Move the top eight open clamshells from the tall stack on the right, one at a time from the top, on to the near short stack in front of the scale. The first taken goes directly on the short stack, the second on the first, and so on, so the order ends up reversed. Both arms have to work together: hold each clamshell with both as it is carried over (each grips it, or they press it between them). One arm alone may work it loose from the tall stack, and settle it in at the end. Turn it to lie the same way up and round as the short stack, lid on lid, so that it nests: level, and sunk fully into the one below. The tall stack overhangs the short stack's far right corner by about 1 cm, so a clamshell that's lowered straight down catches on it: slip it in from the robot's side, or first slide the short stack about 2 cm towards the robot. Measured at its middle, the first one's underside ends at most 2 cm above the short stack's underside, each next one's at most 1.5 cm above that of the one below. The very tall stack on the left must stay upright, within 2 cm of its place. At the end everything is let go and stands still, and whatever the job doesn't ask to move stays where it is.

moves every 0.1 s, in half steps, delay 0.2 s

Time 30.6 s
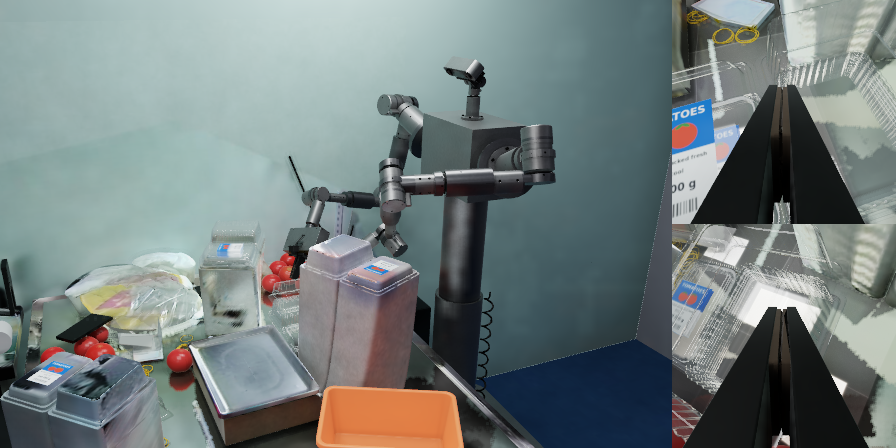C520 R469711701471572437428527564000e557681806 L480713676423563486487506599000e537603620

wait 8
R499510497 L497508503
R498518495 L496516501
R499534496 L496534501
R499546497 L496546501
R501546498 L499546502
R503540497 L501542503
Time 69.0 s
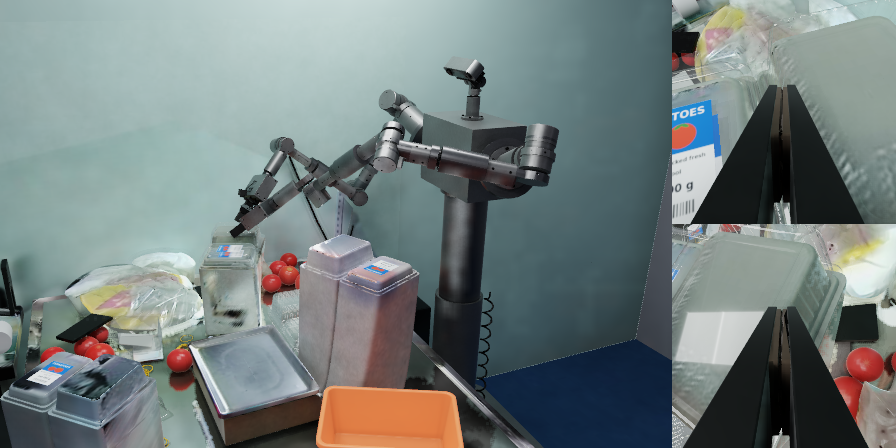C520 R423670730450572453459528587000e522673800 L422671702424563517527506596000e538580633

R498454499 L497452501
R501478498 L499478502
R501494498 L500492500
hold
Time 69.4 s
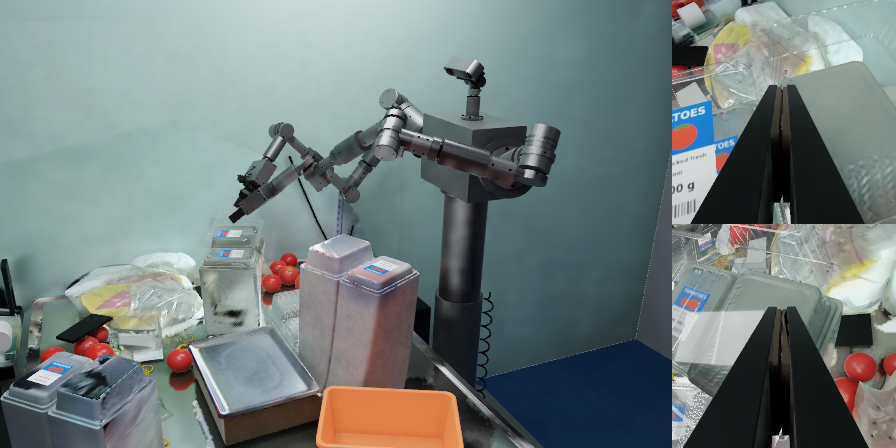C520 R422660730449572453458528587000e516670798 L422660702424562517527506596000e539574631

hold
hold
R508498495 L510500497
R517500489500498500500 L520500492500496500500
R540500478500492500500 L544500478500492500500
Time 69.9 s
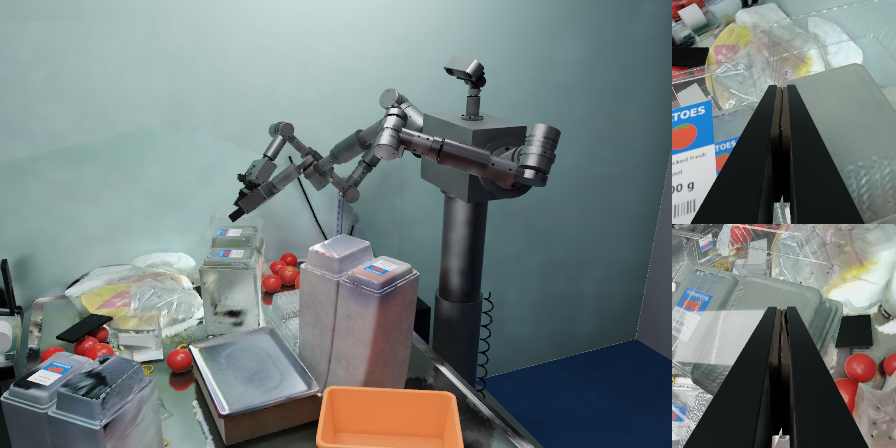C520 R423660729449572453459528587000e517670798 L423661701424562517527506596000e539572629

R558500468500488500500 L566498471500490500500
R578500454500484500500 L587496459497488501500
R592500446500482500500 L602496452497484501500
R599500442500482500500 L608494448499482502500
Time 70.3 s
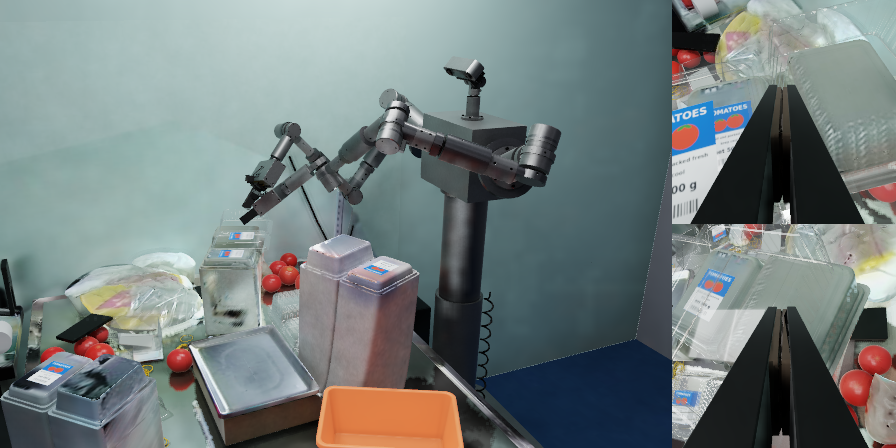C520 R434660723453572449452527583000e520672796 L436661695423563511518506598000e540566623

R602500441500480500500 L610494448500482500500
R600506440500480500500 L608500448500482500500
R598512440500480500500 L609508450500482500500
R585534448500482500500 L594532457500486500500
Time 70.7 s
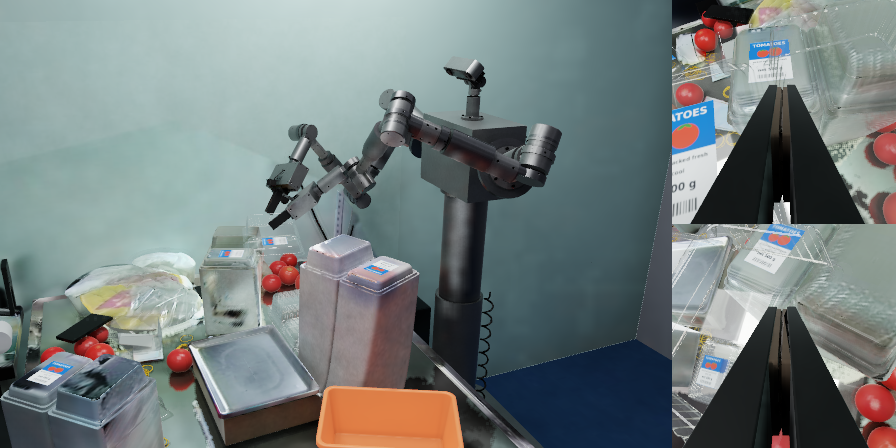C520 R454661711460572444441527576000e528675794 L460661684422563499504506600000e541561615

R569554455498484499500 L576552466500488500500
R546586468498486499500 L551586478498488499500
R529610479500488500500 L534612489498490499500
R512624490501492498500 L518626498500494500500
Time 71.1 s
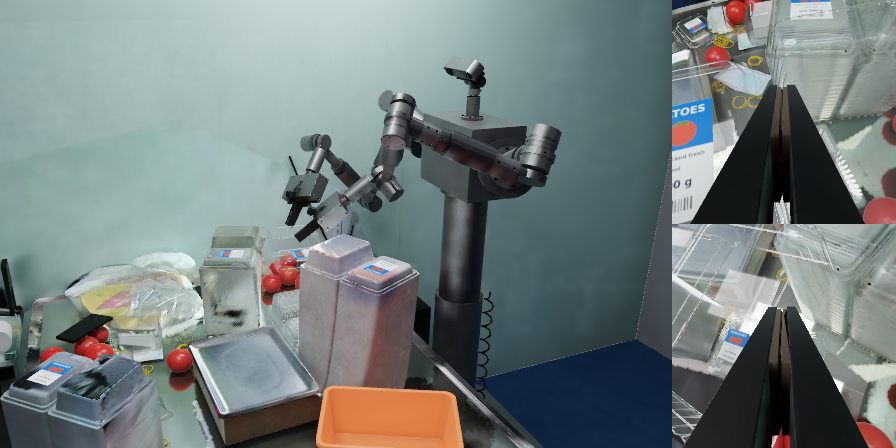C520 R468672702466572439432526569000e539678797 L477673676423563490492506600000e540566615

R502626494499494497500 L508630503500496500500
R501608498499494497500 L503614503498496499500
R503590499 L505596504
R501558498500496500500 L503562503500498500500
